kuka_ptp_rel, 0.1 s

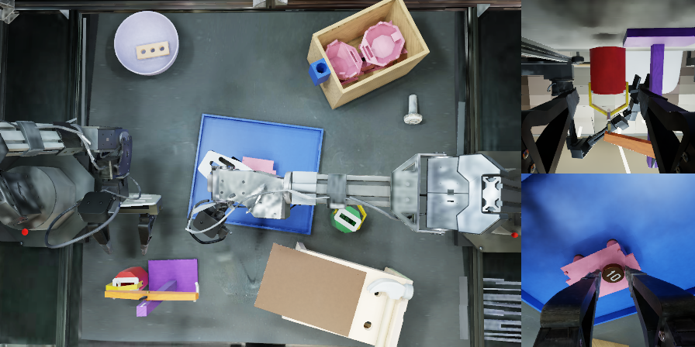R joints -3 41 -27 -6 80 -57, 50 43 45, 11 -8 -99, 56 83 -1, 22. L joints 30 13 59 123 -82 -15, -99 278 76, -95 -1 -30, 1 -100 0, 60. Camera 0 -8 853, 7 3 -100, 1 -100 -3

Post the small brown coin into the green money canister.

R: PTP_REL {A1 -1.00, A2 -3.87, A3 5.79, A4 3.37, A5 -3.88, A6 -1.90}
R: GRIP(18.0)
L: GRIP(60.2)
